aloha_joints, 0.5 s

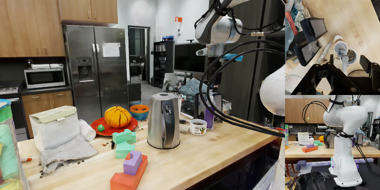R joints -34 -10 0 -136 1 126 -82, 393 -261 215, -2 0 -100, -73 68 1, 62. Camera -25 515 408, 76 -60 -26, -62 -78 -2
[-0.597, -0.171, 0.008, -2.370, 0.016, 2.194, -1.426, 0.71]

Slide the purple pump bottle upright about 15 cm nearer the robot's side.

[-0.596, -0.099, 0.007, -2.417, 0.027, 2.324, -1.434, 0.71]
